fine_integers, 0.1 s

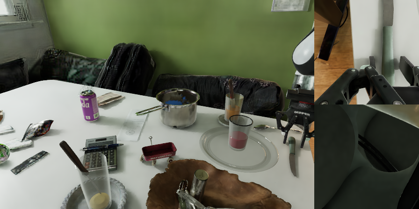R 385 -128 13, -8 26 -96, 94 34 1, 44. Camera 229 557 428, 71 -56 -43, -63 -78 -3
38464,-12825,1273,-16677,-23848,-2495,4398

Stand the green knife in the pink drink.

38484,-12822,978,-16557,-24077,-2167,435
